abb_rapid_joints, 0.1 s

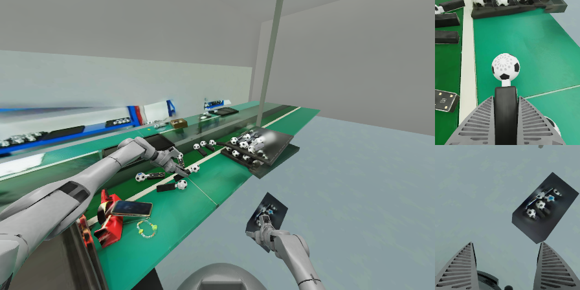R joints -68 0 0 -102 1 -55 0, 424 -223 -232, 49 1 -87, 0 -100 -1, 119. L joints 8 48 37 -75 -11 36 -63, 652 236 55, 32 -50 -81, -85 -52 -2, 43. Base. Camera 44 23 621, 87 0 -50, 0 -100 0
T_ROB_R: MoveAbsJ [-68.2,0.1,-0.2,-102.5,0.6,-55.2,0.0], vmax, fine, tool0;
T_ROB_R: g_MoveTo 118.8;
T_ROB_L: MoveAbsJ [7.7,47.6,37.5,-75.1,-10.7,35.9,-63.4], vmax, fine, tool0;
T_ROB_L: g_MoveTo 43.1;
Set_base [0.0,0.0,0.0];

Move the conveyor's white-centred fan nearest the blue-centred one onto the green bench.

T_ROB_L: MoveAbsJ [4.7,44.2,40.7,-70.5,-8.5,34.1,-64.2], vmax, fine, tool0;
T_ROB_L: g_MoveTo 0.0;
